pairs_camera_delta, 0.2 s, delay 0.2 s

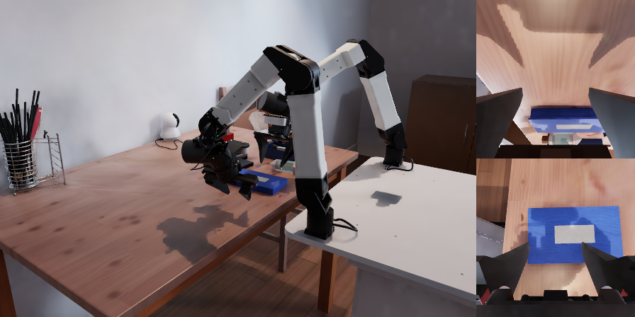R 105 10 1270, -28 95 -12, -83 -18 52, 69. L -1 99 1133, 30 67 68, -82 -19 54, 69. Camera 502, 1 -94 -33

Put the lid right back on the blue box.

R: position x=+4 y=-4 z=+49 rotation rx=+0.1 ry=-1.5 rz=-0.5 grip=+1 | L: position x=+11 y=-15 z=+45 rotation rx=+0.0 ry=-2.3 rz=-0.5 grip=+1
